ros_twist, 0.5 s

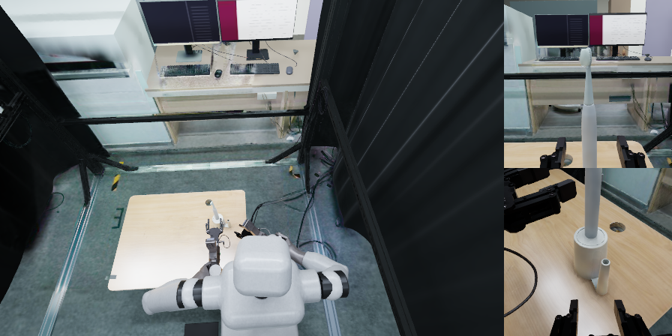R 386 92 119, 50 73 -47, 82 -57 0, 41. L 407 219 213, 99 0 11, 0 -100 1, 60. Camera -128 26 1499, 56 -2 -83, -6 -100 -1

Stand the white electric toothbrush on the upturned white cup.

right_twist: {linear: {x: 0.000, y: 0.000, z: 0.000}, angular: {x: 0.00, y: 0.00, z: 0.00}}
right_gripper: {position: 0.042}
left_twist: {linear: {x: -0.001, y: 0.001, z: 0.001}, angular: {x: 0.00, y: 0.00, z: 0.00}}
left_gripper: {position: 0.060}
